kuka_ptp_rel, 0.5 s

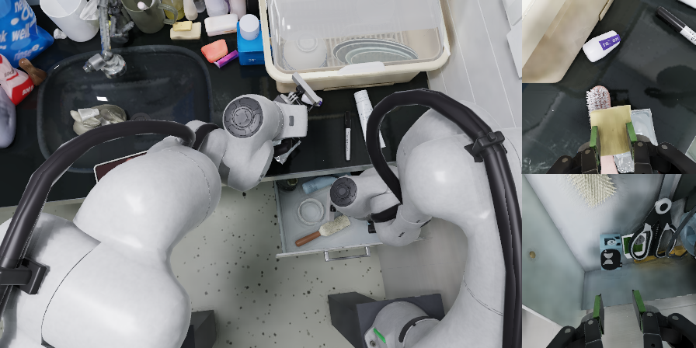R joints 0 49 0 -138 -88 151 7, 300 -351 -173, -11 -48 -87, 99 -11 -6, 38. L joints -23 31 -11 -123 -1 175 23, 534 -75 54, 25 -27 -93, -79 -61 -3, 34. Camera 225 14 990, 20 -2 -98, -11 -99 0

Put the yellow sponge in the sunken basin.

R: PTP_REL {A1 0.09, A2 -9.79, A3 0.71, A4 -6.77, A5 -0.78, A6 0.91, A7 -7.87}
R: GRIP(33.7)
L: PTP_REL {A1 6.11, A2 -1.00, A3 -0.51, A4 -2.55, A5 -1.76, A6 1.56, A7 1.17}
L: GRIP(0.0)
